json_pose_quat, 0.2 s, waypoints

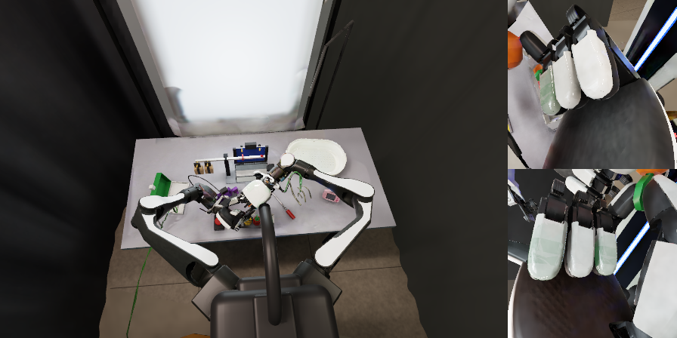R 277 9 180, -34 -1 -94, 48 -86 -16, 3, tips 33 82 69, 37 56 73, 25 72 2, 41 69 -11, 56 66 -23. L 282 23 162, 42 -89 -16, -83 -30 -47, 29, tips 29 -101 73, 31 -49 80, 11 -76 7, 25 -76 -5, 40 -76 -18. Camera -139 41 1219, 50 -3 -87, -5 -100 1
{"right": {"position": [0.277, 0.009, 0.180], "rotation": [0.040, -0.950, -0.258, 0.170], "gripper": 0.003, "thumb": [0.033, 0.082, 0.069], "index": [0.037, 0.056, 0.073], "middle": [0.025, 0.072, 0.002], "ring": [0.041, 0.069, -0.011], "little": [0.056, 0.066, -0.023]}, "left": {"position": [0.282, 0.023, 0.162], "rotation": [0.205, 0.524, -0.554, 0.613], "gripper": 0.029, "thumb": [0.029, -0.101, 0.073], "index": [0.031, -0.049, 0.080], "middle": [0.011, -0.076, 0.007], "ring": [0.025, -0.076, -0.005], "little": [0.040, -0.076, -0.018]}}

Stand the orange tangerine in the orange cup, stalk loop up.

{"right": {"position": [0.275, 0.009, 0.180], "rotation": [0.040, -0.950, -0.259, 0.173], "gripper": 0.000}, "left": {"rotation": [0.205, 0.524, -0.554, 0.614], "gripper": 0.046, "index": [0.031, -0.048, 0.081]}}
